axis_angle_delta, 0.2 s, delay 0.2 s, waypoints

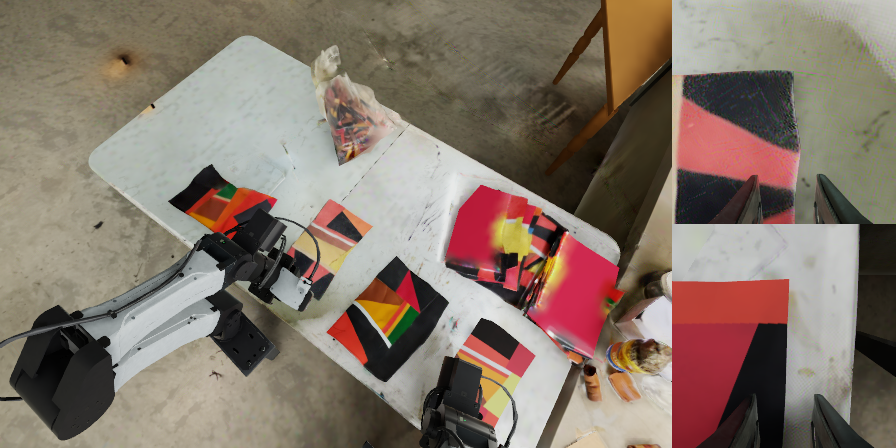R 163 -234 22, 16 -32 -93, -98 -12 -13, 29. L 156 186 24, 30 -33 -89, -95 -22 -23, 29. Camera 63 -25 787, 31 29 -90, 68 -74 0

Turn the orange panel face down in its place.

right position: 1.2 1.0 3.7; rotation: 0.09 0.30 0.95 19.8; gripper: 2.9
left position: 0.0 1.9 3.9; rotation: -0.13 0.15 0.98 5.5; gripper: 2.9
